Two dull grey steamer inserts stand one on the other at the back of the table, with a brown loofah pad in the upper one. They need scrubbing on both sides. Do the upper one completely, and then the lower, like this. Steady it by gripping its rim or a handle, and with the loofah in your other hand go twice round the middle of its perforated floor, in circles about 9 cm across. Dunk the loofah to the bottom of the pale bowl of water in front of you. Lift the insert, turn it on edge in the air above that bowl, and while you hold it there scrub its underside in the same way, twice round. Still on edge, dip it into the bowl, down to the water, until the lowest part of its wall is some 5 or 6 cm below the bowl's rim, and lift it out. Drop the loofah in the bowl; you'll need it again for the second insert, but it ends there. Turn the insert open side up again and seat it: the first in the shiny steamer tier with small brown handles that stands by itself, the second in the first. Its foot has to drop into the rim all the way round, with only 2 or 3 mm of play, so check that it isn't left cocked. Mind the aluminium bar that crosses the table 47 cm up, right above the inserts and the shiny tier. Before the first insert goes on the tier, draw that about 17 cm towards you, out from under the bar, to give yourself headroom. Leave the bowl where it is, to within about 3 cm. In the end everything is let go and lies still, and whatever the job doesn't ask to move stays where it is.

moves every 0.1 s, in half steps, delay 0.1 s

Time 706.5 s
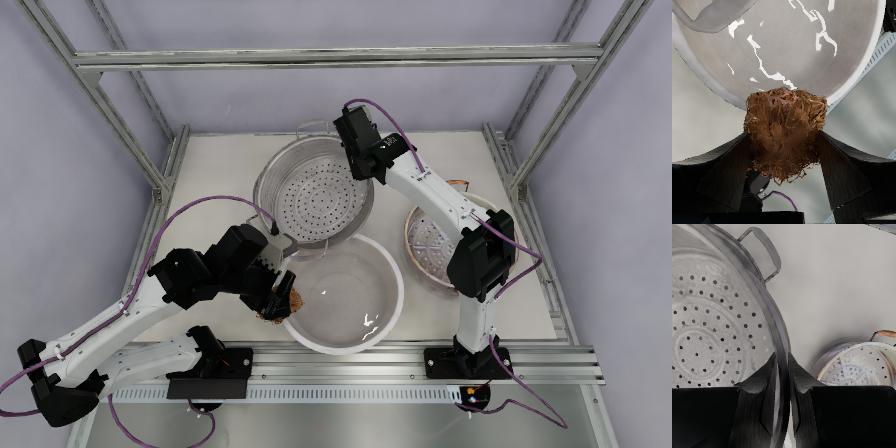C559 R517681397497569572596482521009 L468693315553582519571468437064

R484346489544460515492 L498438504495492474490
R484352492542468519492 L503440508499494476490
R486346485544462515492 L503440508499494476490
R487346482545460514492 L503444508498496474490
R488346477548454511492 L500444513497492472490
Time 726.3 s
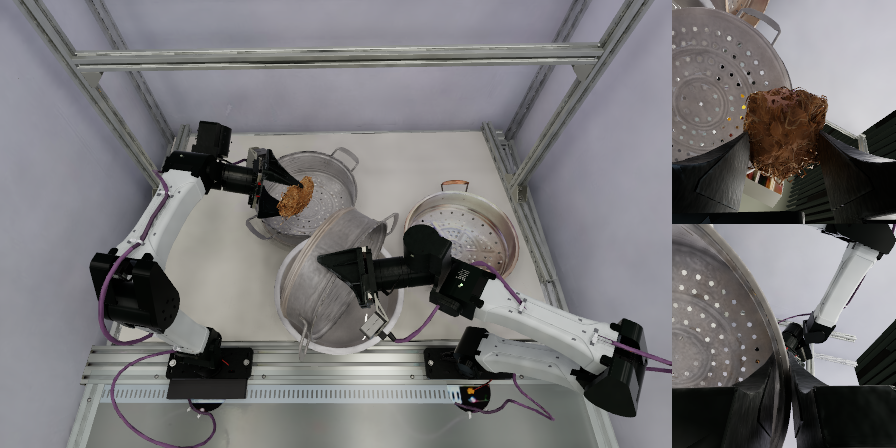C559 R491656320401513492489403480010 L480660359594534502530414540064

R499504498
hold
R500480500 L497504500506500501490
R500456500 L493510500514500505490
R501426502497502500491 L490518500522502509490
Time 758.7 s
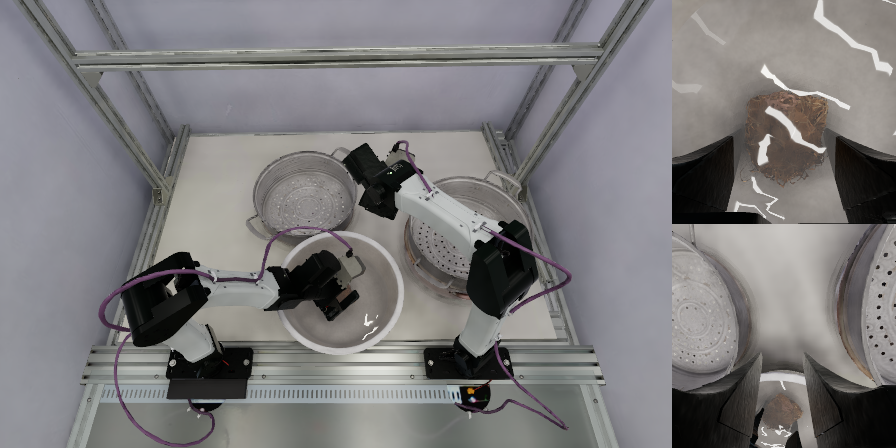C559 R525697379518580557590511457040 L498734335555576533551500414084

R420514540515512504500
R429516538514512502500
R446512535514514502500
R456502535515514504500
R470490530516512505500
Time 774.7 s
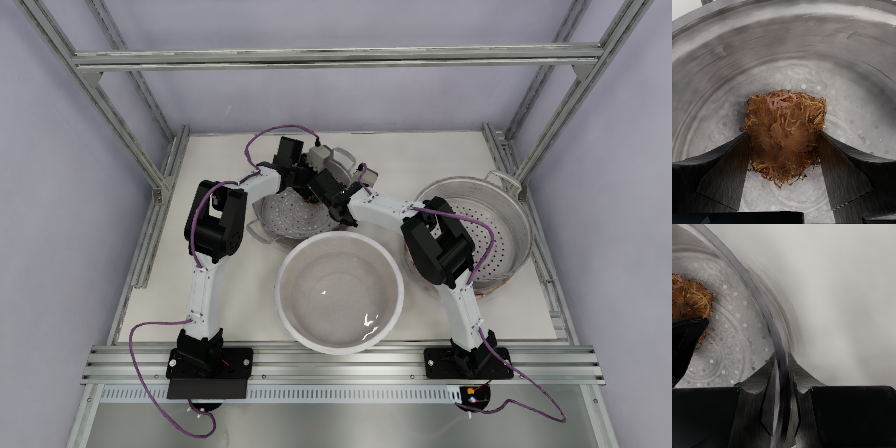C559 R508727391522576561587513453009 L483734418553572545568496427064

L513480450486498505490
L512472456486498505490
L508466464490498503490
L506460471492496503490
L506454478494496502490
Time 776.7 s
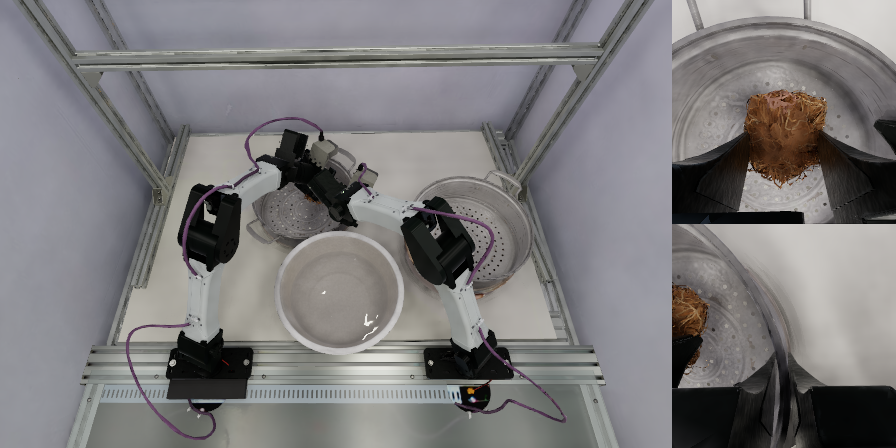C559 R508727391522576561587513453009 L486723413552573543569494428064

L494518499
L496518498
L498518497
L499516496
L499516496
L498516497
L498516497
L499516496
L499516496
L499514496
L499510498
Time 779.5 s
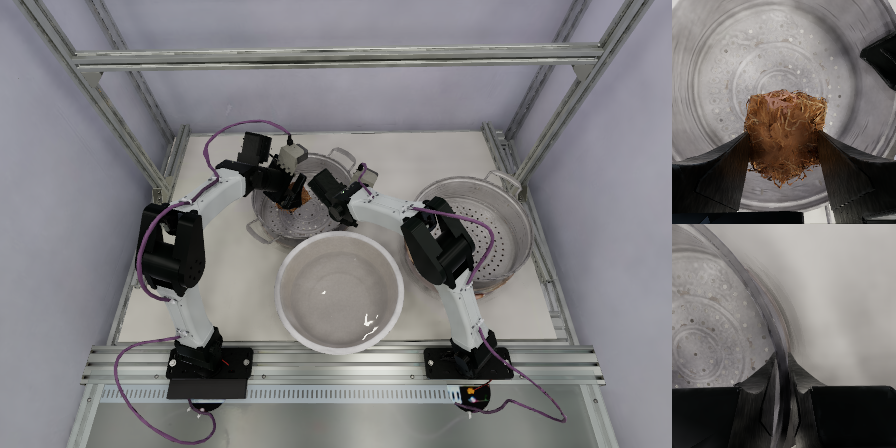C559 R508727391522576561587513453009 L468712396552574541569491428065

L488436434506506498490
L498448427504506499490
L501458404500506500490
L501460422
R500498503 L514458422503506500490
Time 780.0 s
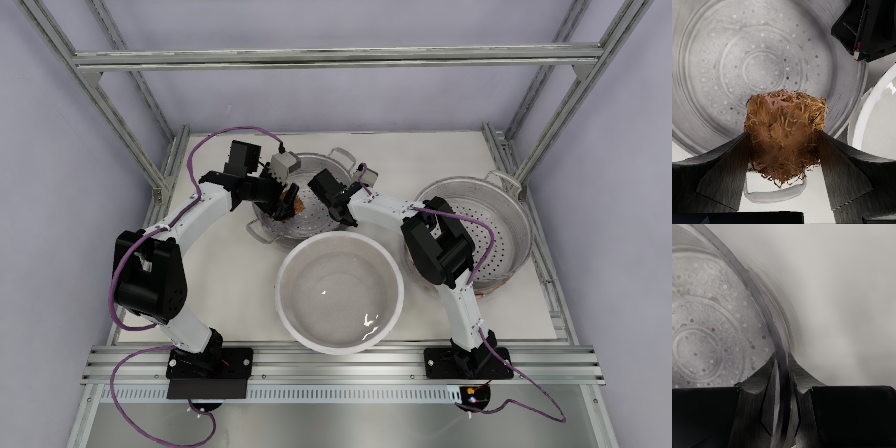C559 R508727391522576561587513453009 L466703384554573542567492426065

R498498504 L519464421
R498498507 L522474406500504503490
R496498505 L515476424
R495496506 L516476428
R493496508 L521482427500498503490
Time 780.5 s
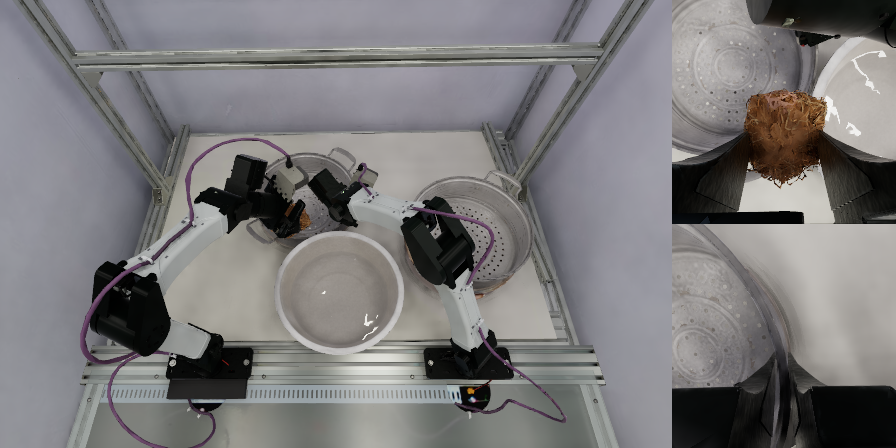C559 R508727391522576561587513453009 L471698370557571541563495422065

R494496509 L527490412496498505490
R494496509 L522486429
R493496510 L519488436500498503490
R492494513 L521496434501496504490
R491494514 L529506421499498506490
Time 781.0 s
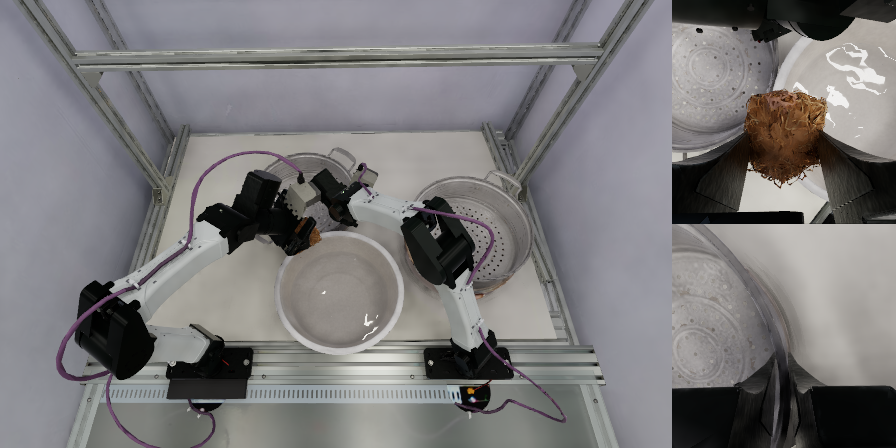C559 R508727391522576561587513453009 L478697358557572539560496420065

R491494514 L525498436
R492494516 L523500448502494503490
R492494516 L527508452502492503490
R493494518 L536520441502494503490
R493494518 L532510456
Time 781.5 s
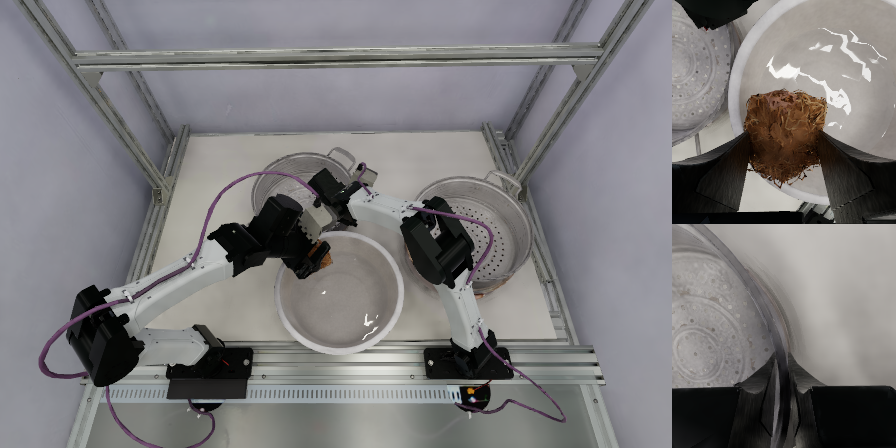C559 R508727392521576561587513453009 L486701342555576534555497417065

R493492518 L534516472506492498490
R493492518 L538522481508492497490
R492492519 L549538476506494498490
R493492518 L540534480504496499490
R493492518 L535542494503492498490
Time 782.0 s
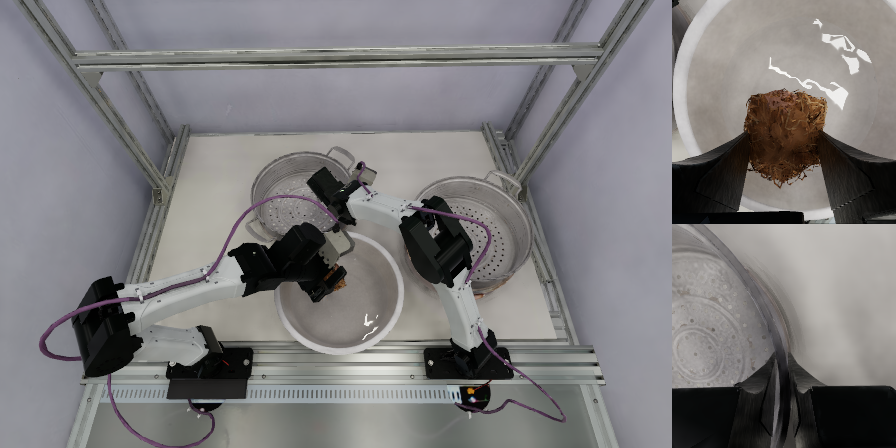C559 R507727393521576562587513453009 L493708334555577533553498415064

R495492516 L534548505505490496490
R493492518 L540564503505492496490
R495492516 L534550502505494496490
R494492519 L534544509507494492490
R494492519 L537532520511492484490
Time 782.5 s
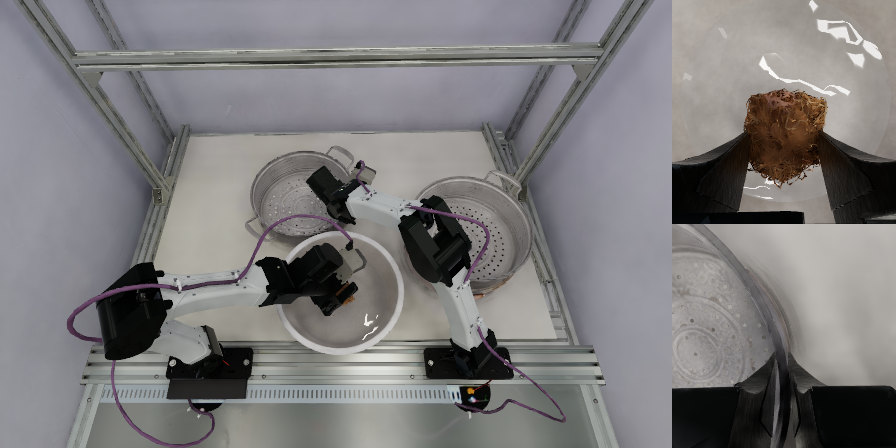C559 R507727393521576562587513453009 L498722331552579532554499416064

R494492519 L536528521511494484490
R494490519 L526530515509494488490
R494492519 L522520513507496490490
R494490522 L517516512507496490490
R494490522 L512516509505496494490
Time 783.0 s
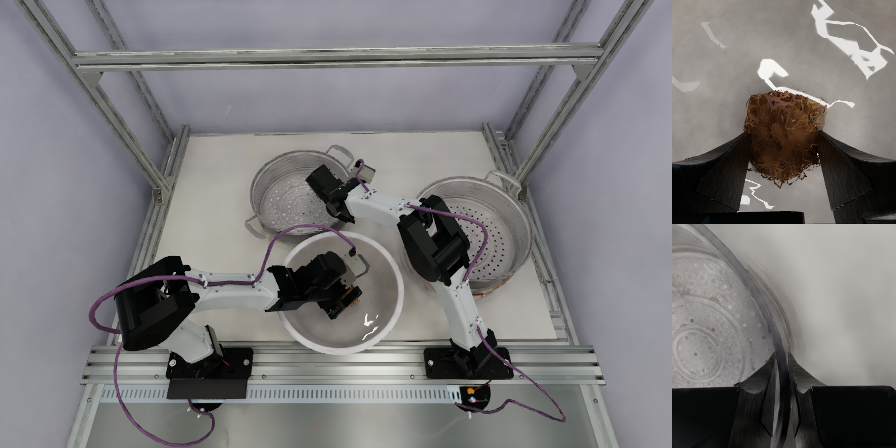C559 R506727395521576562587513453009 L501730332555576534554499416064

R494490519 L505514506505496496490
R495490516 L505510506
R495490516 L502508506503496498490
R495490516 L501510504
R496492515 L500512503501496502490
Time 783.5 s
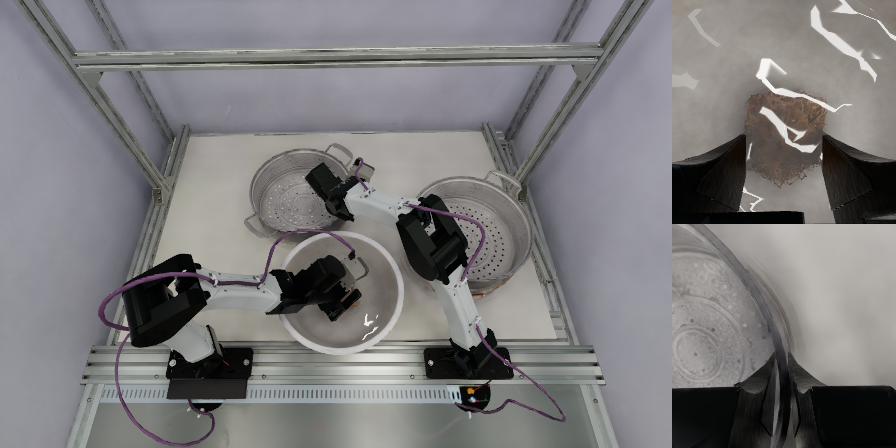C559 R506727397522576561587513453009 L501733332555576535554499416064

R497492510 L498512504
R498492507 L500508503
R496490505 L497508502
R496492505 L496506501
R496492505 L494506502
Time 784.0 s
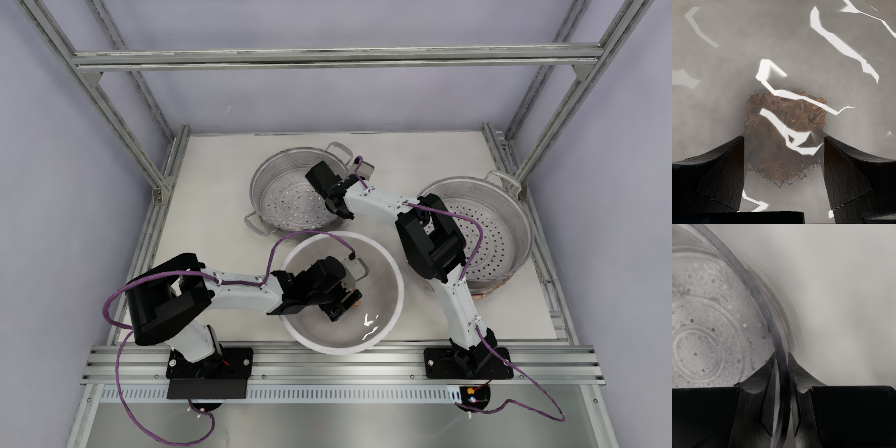C559 R506727397522576561587513453009 L501734332556575535554499416064

R498492504 L494506502
R497492502 L494506502
R497492502 L494506502
R497492502 L494506502
R497492502 L496506501
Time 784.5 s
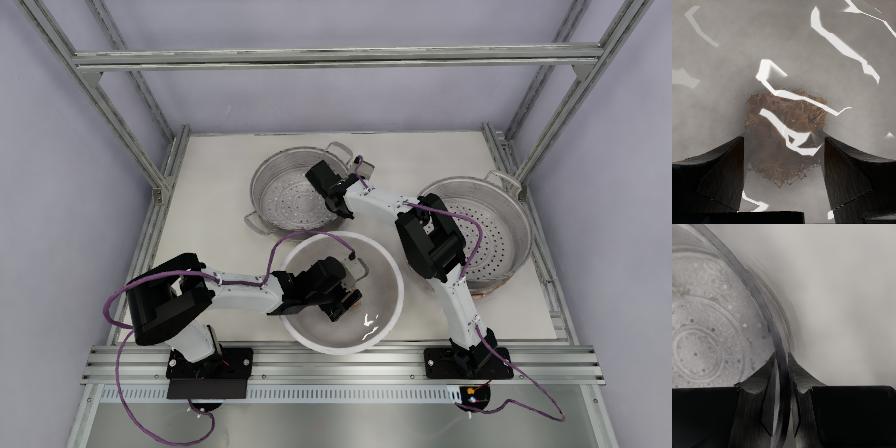C559 R506727398522576561587513453009 L501734332555575535555499417064

R497492502 L493506500
R497492502 L494504499
R496492501 L496504501
R496492501 L496504501
R497494502 L494504499
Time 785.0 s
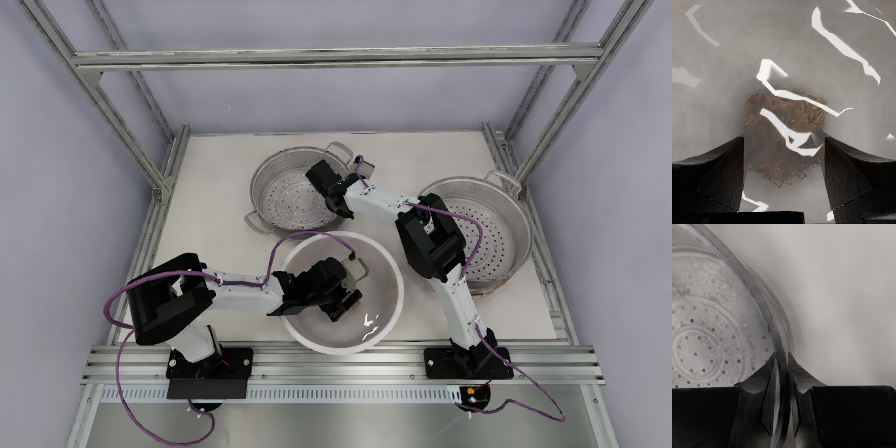C559 R506727398522576561587513453009 L501734332555575536556499417064

R497494502 L494504499
R497494502 L494504499
R497494502 L496504501
R497494502 L496504501
R497494502 L496504501
R497494502 L494504499
R497494502 L494502499
R500494503 L494502499
R500494503 L494504499
R500494503 L496502498
R497496502 L496502498
R498492504 L496478498
R496490505504502502492 L494452499
R496484511 L492422499
R493480518 L492396499497500500490
R494478519 L506376501500500493490
R492460526 L515358506500500483490
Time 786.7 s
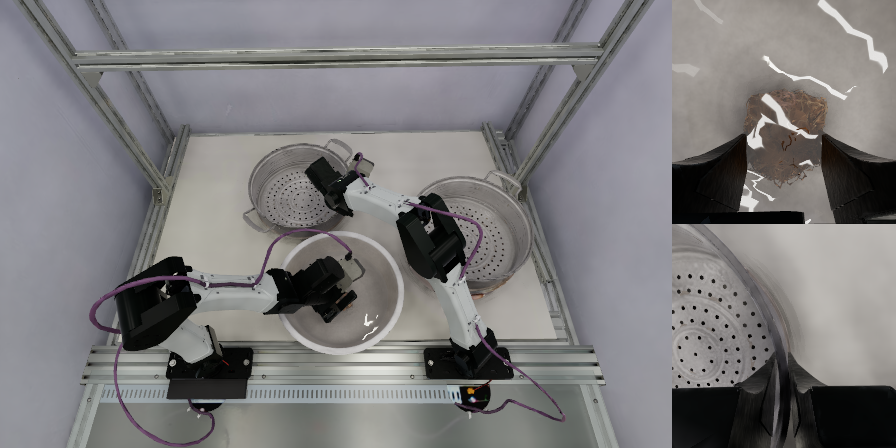C559 R504723400520575563587516453009 L496729331548581535557502418064

R496450528 L509354506497498480490
R511422524500498497492 L490358503492496479490
R526396521503494498492 L478362497488494477490
R542396509506488495492 L477376492486494475490
R549390498508484494492 L479392488486496475490
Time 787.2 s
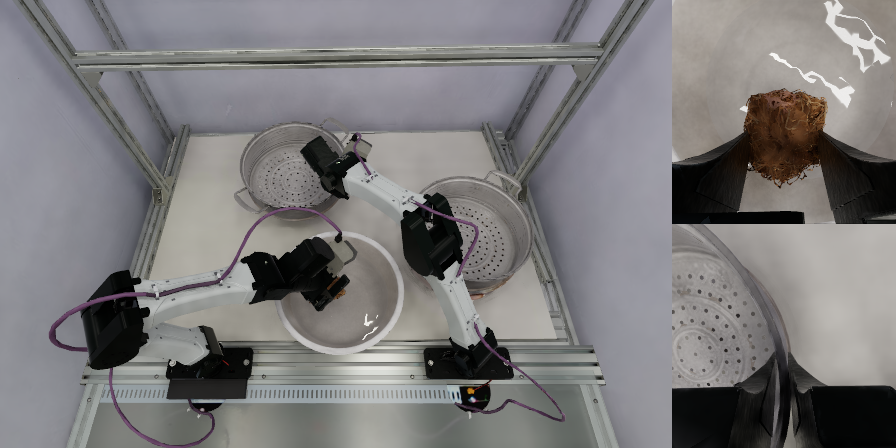C559 R503710406519574565586519454009 L489711332548580536561498421064

R547376492512480496492 L482404486486496475490
R533386490513482500492 L496418488490498477490
R532390489514476499492 L493414490490496473490
R536400485514470495492 L488408491488496471490
R541414484513464490492 L481404492489492468490
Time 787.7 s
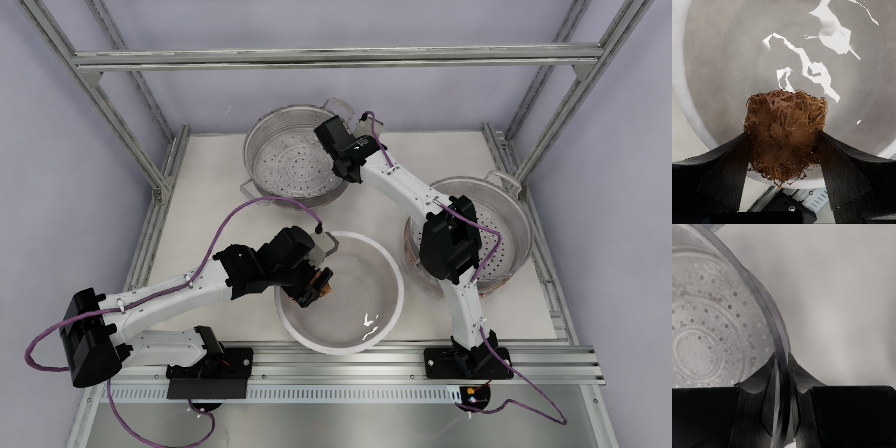C559 R510693406513569571591520463009 L481706330547582532566491426064

R544408485515458486492 L473400488486492465490
R543400488518450487492 L468402481485492464490
R525416494517460492492 L484416485489496468490
R519418488518456491492 L484420482489496468490
R516424485519452488492 L487424480487496470490
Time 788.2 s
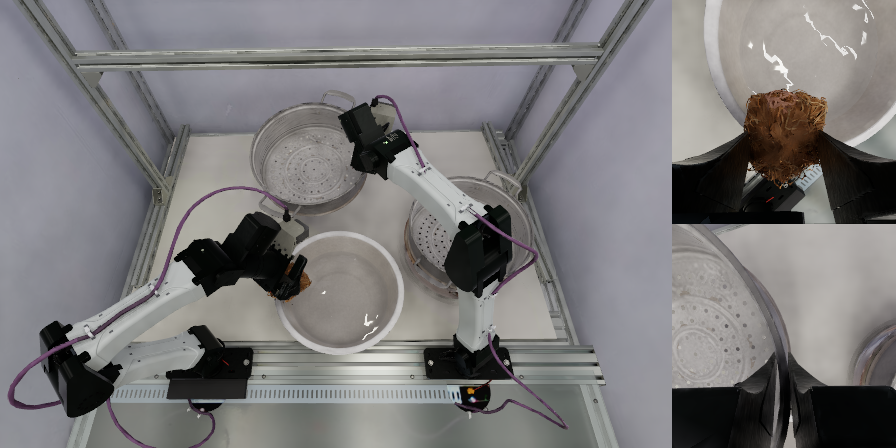C559 R519679403505566575598512484009 L471698329550582530573480434064

R518432474516444485492 L478422481486492468490
R521430464516440481492 L475418484488490467490
R518426461518440481492 L483420480489494466490
R513424460521438482492 L486424481489494466490
R508428457523438480492 L492430479489498466490
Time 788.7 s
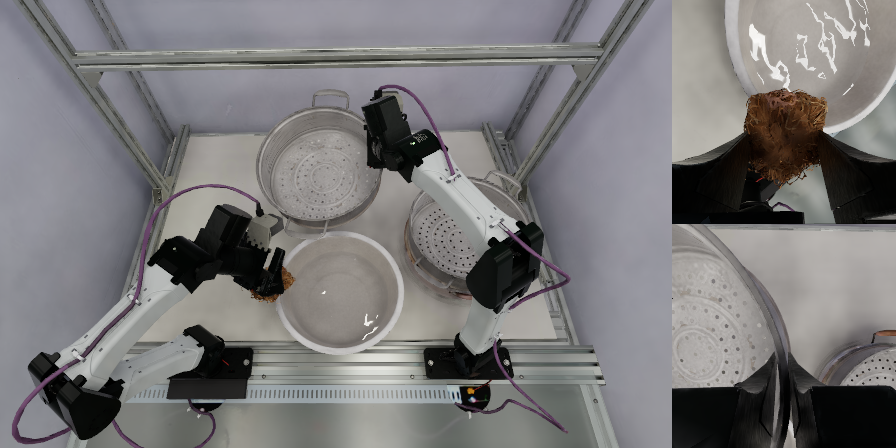C559 R525670398492562578600501509009 L462695327551581527579468448064

R504434452523436480492 L493430480492498466490
R503440448524438479492 L498430481495500466490
R500444443524438479492 L501430484496500468490
R496444441526438481492 L505430486498502467490
R490442440526438481492 L506432488498502467490
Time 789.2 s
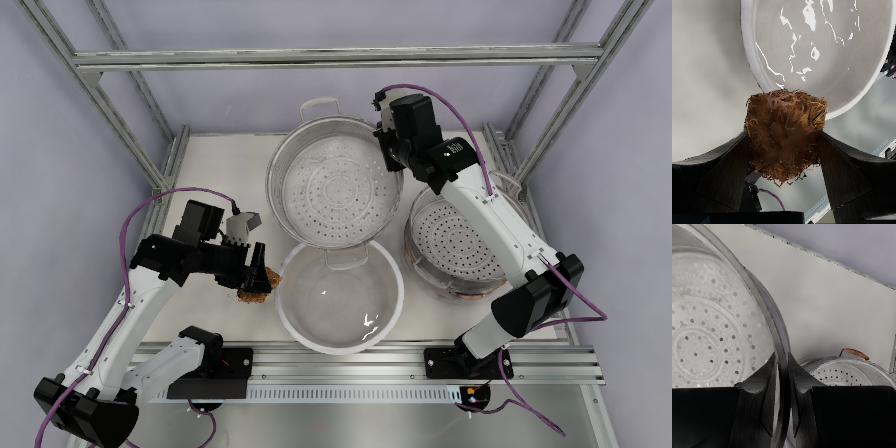C559 R529657389475555580591486538009 L456692325555580523581455462064

R485446436526438481492 L510434490496502468490
R481452434527440480492 L516436491496502468490
R475460426526440478492 L519436496496504468490
R468466424526440478492 L522436499496502468490
R461470422526440478492 L522436503497502470490
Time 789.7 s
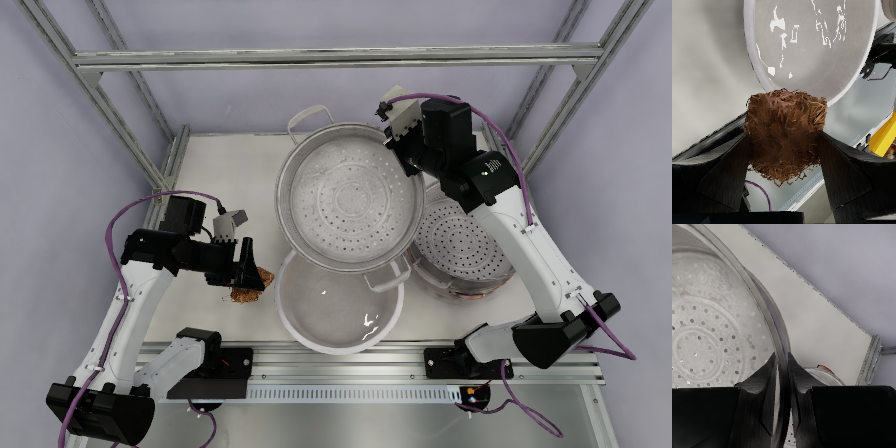C559 R530642378457544579575469558009 L453689324560578519580445475064

R453472420526440478492 L524436505497502470490
R453476420526440478492 L525436506499502468490
R454478422529442478492 L524438509498500467490
R455478426529442478492 L526438511498500467490
R455476426533444480492 L525436514498498467490
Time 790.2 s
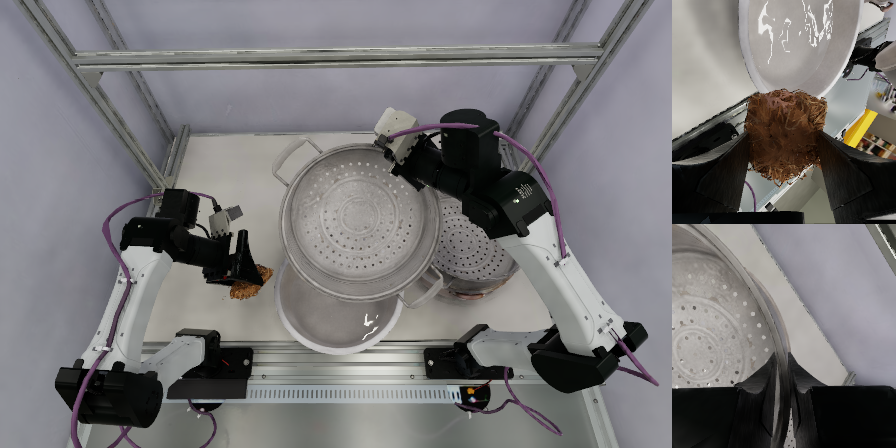C559 R525632364439535571553451570009 L453686324565575513576437486064

R453478428533444480492 L528436517498498467490
R452480429536444481492 L528434517498498467490
R450482430537446482492 L529436518498498467490
R450484433538446481492 L530434520498496467490
R448488437540448483492 L531434522498494467490
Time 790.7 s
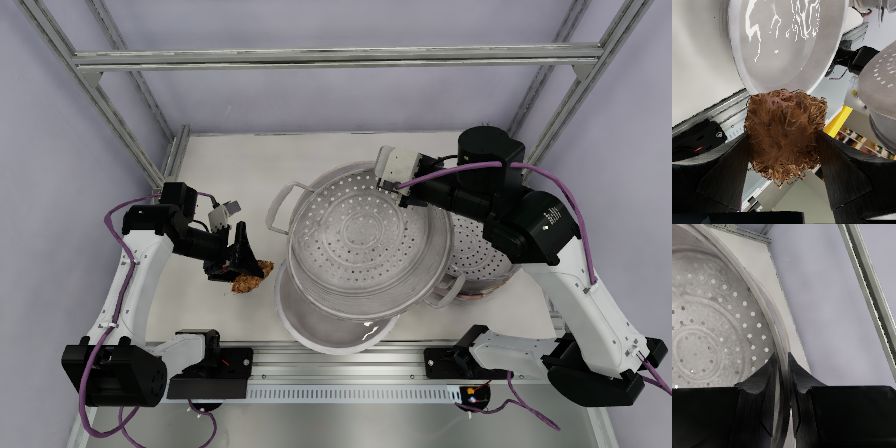C559 R519623348422527556527433569009 L455684327571571507571429497064

R447494442541448482492 L531434524496492465490
R446500448544450482492 L532434526495492466490
R446506451545450484492 L532434526494492465490
R444510455548452484492 L533434528494492465490
R440506457552452486492 L534436529496490465490
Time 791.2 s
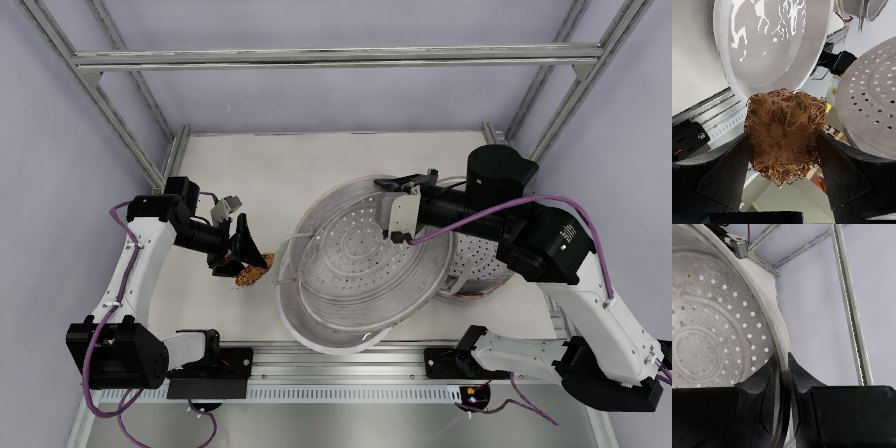C559 R514621338412524541507420560009 L457683330575566503566425507064

R437500459556452491492 L536436531496490465490
R435496463558452494492 L536436535498490464490
R435496466560452497492 L537438540500492463490
R432496466563452501492 L538438541501492464490
R431502464564450502492 L540438543501492464490
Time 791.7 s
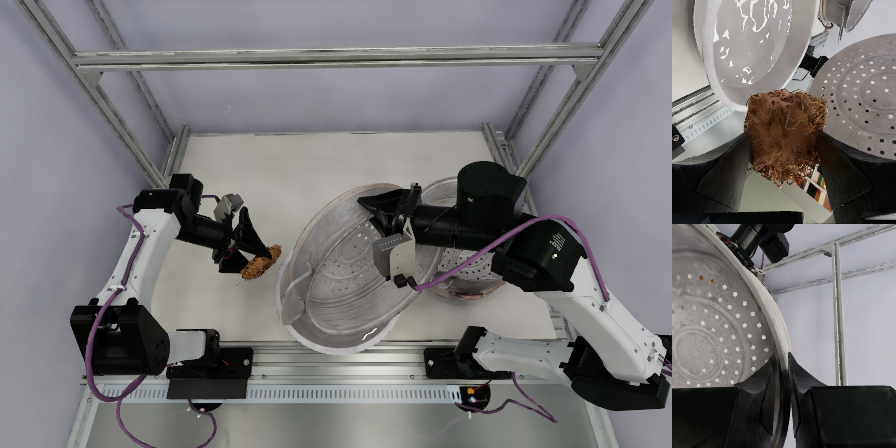C559 R507623330406522525489409541009 L460682333580560501558421521064

R430506463565450504492 L540438543501492464490
R432514463568452507492 L541438544500492463490
R435518463569452509492 L541440544498492461490
R450510473558462511492 L535440536504494465490
R455504476554466512492 L532440533504496465490
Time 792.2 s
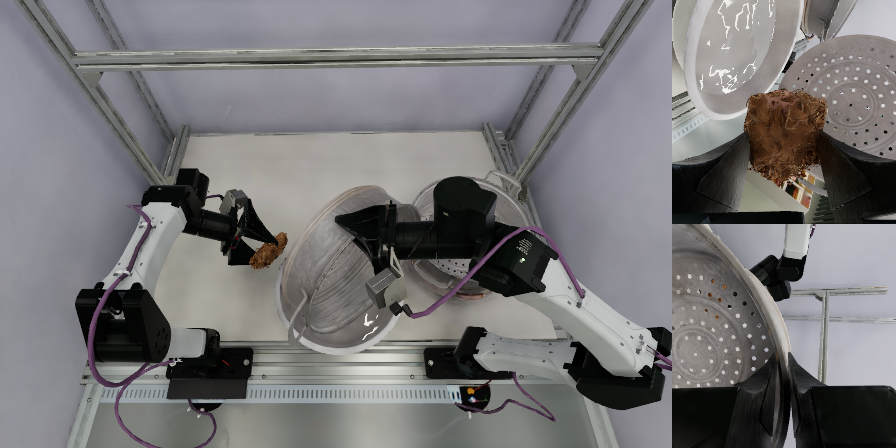C559 R498630324402521506480403513009 L464681340585552503549419533064

R459498478554468515492 L532444529502498466490
R460500477552468516492 L530446527499498466490
R463504478548470514492 L529448526500498467490
R470496480542476513492 L525448516504500469490
R477490482538480514492 L522450513504502472490
